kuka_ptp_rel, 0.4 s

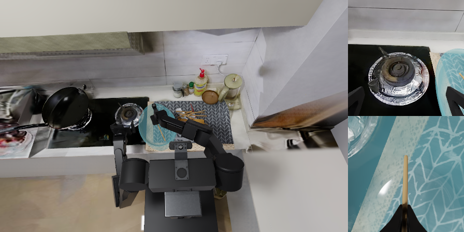R joints -49 -7 71 -66 -54 -42 65, 468 154 74, 23 27 -94, 39 -90 -16, 5. L joints -7 -18 18 118 26 -5 -46, 401 347 199, 93 1 -37, 2 -100 3, 100. Camera -171 23 1298, 48 0 -88, -3 -100 -2

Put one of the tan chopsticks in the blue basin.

R: PTP_REL {A1 0.87, A2 -0.25, A3 0.02, A4 1.67, A5 -0.06, A6 1.24, A7 -1.67}
R: GRIP(0.0)
L: GRIP(99.3)
